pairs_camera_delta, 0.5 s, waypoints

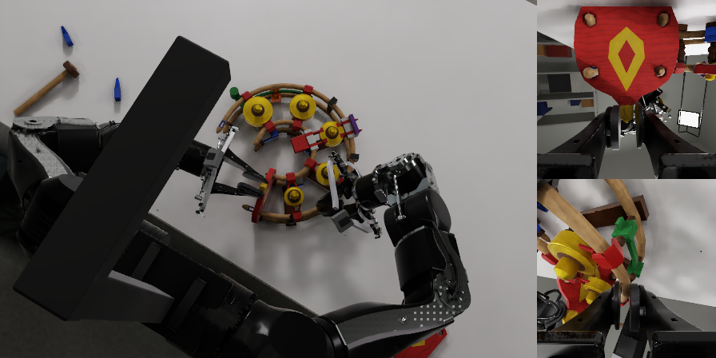R 100 50 1140, -69 26 68, 49 85 18, 10. L -17 14 1103, 93 36 7, 35 -92 19, 16. Camera 1193, 0 -21 -98

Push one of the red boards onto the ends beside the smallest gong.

R: position x=-1 y=+2 z=+3 rotation rx=-0.6 ry=+0.6 rz=+0.2 grip=-10 | L: position x=+1 y=+0 z=-2 rotation rx=-0.3 ry=+0.4 rz=-0.1 grip=+19
